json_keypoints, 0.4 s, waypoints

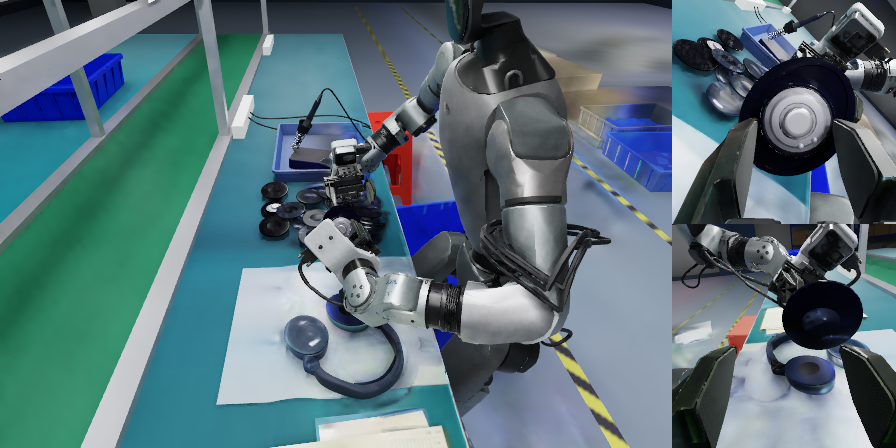R 184 -61 145, -9 99 5, 99 9 -13, 60. L 205 25 140, 18 -98 -7, -73 -18 66, 44. Camera 227 576 555, -2 -81 -58, -100 1 1
{"right": {"points": [194.2, -180.4, 139.0, 144.2, -64.8, 150.2, 222.9, -57.2, 139.7]}, "left": {"points": [182.4, 142.5, 147.5, 181.2, 19.0, 160.7, 228.0, 30.6, 118.6]}}

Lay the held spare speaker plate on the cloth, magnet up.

{"right": {"points": [199.5, -205.5, 149.8, 145.2, -91.7, 142.5, 223.6, -82.3, 135.5]}, "left": {"points": [195.3, 134.2, 153.4, 204.8, 15.8, 133.3, 220.2, 20.8, 121.5]}}
